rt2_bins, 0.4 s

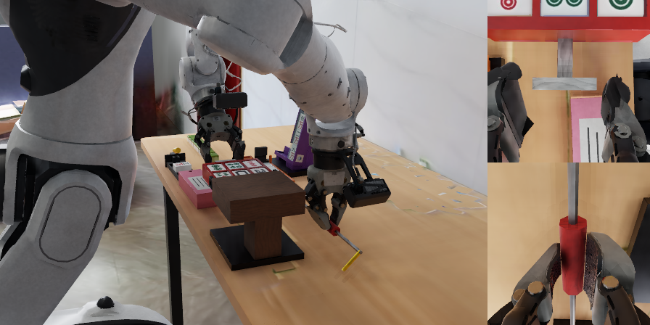R 361 -301 48, 1 -5 -100, -100 0 -2, 18. L 242 -54 106, -1 -72 -70, -100 2 -1, 59. Camera -75 -1043 442, 33 89 -31, 94 -34 0

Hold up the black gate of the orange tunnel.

0 128 128 128 128 128 128 245 130 145 144 129 128 128 128
